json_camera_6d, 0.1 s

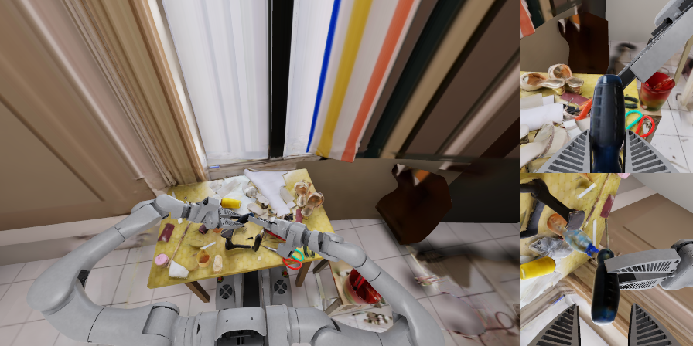R -19 206 877, -78 -14 61, -57 -25 -78, 55. L -93 222 914, 81 28 51, 20 69 -70, 34. Camera 1121, -3 -69 -72
{"right": {"position": [-0.019, 0.206, 0.877], "rotation": [-0.263, 0.958, -0.116, -0.570, -0.251, -0.782], "gripper": 0.055}, "left": {"position": [-0.093, 0.222, 0.914], "rotation": [0.547, -0.671, -0.501, 0.199, 0.685, -0.700], "gripper": 0.034}}

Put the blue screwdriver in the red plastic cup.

{"right": {"position": [-0.029, 0.205, 0.883], "rotation": [-0.260, 0.958, -0.120, -0.567, -0.252, -0.785], "gripper": 0.056}, "left": {"position": [-0.094, 0.224, 0.916], "rotation": [0.550, -0.673, -0.495, 0.201, 0.682, -0.703], "gripper": 0.019}}
